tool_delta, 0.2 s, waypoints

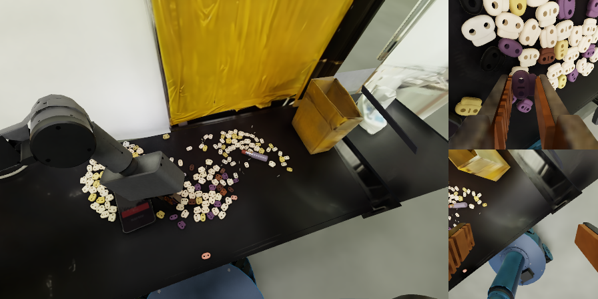R 431 224 201, -8 98 20, 91 15 -38, 68. L -69 509 158, 46 88 -11, 89 -46 3, 14. Base. Head -16 60. Camera 548, 9 86 51, 99 -10 0

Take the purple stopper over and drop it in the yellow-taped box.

R500500500 L485524488472498487496 B500500500
